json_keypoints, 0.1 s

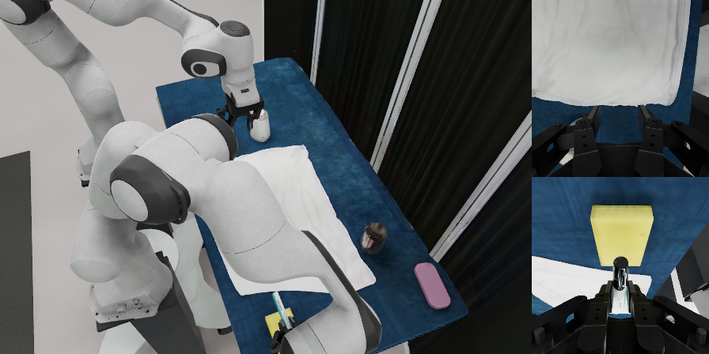R 312 -516 95, -1 71 -70, -100 -1 0, 16. L 384 42 212, -1 0 -100, -100 0 1, 43. Camera 160 -769 1055, 21 57 -79, 94 -35 0
{"right": {"points": [312.7, -601.1, 179.8, 329.6, -515.6, 95.4, 294.0, -515.9, 95.5]}, "left": {"points": [384.9, 41.7, 332.1, 352.8, 41.8, 212.2, 415.7, 41.9, 211.9]}}

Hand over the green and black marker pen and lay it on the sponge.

{"right": {"points": [312.8, -605.9, 174.5, 322.4, -520.7, 90.0, 302.2, -520.8, 89.9]}, "left": {"points": [385.2, 41.7, 331.8, 353.3, 41.7, 212.0, 415.7, 41.9, 211.7]}}
